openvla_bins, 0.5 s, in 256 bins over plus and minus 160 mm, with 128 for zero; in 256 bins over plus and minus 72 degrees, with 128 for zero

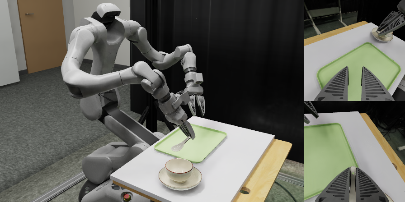R 179 160 1369, 51 72 47, 55 14 -82, 15. L 248 66 1600, 11 91 -40, -96 -1 -28, 39. Base. Camera 750, 0 -94 -34

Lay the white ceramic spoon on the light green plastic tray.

158 142 227 118 128 140 0 129 129 128 128 128 128 84 128 128 128
